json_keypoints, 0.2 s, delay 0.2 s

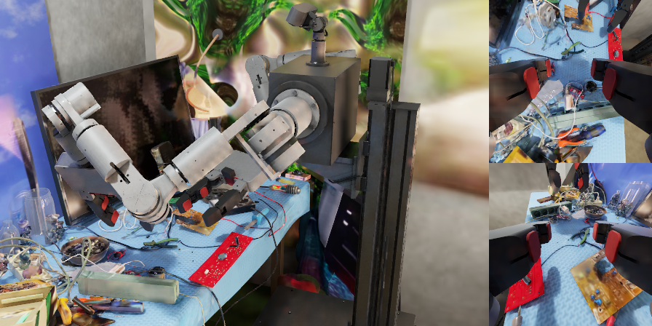R 340 122 99, 38 85 -37, 92 -40 1, 106. L 431 339 151, -3 -57 -82, -100 1 2, 106. Camera -420 1593 866, 35 -87 -34, -93 -37 0
{"right": {"points": [294.7, 20.1, 143.9, 282.2, 147.1, 98.2, 397.7, 96.7, 100.1]}, "left": {"points": [434.5, 407.8, 249.5, 368.6, 339.6, 152.8, 494.3, 338.0, 150.0]}}

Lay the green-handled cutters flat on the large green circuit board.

{"right": {"points": [286.8, 45.6, 126.7, 300.2, 173.6, 84.3, 403.3, 101.3, 85.7]}, "left": {"points": [434.4, 407.8, 249.5, 368.5, 339.6, 152.7, 494.3, 337.9, 150.0]}}
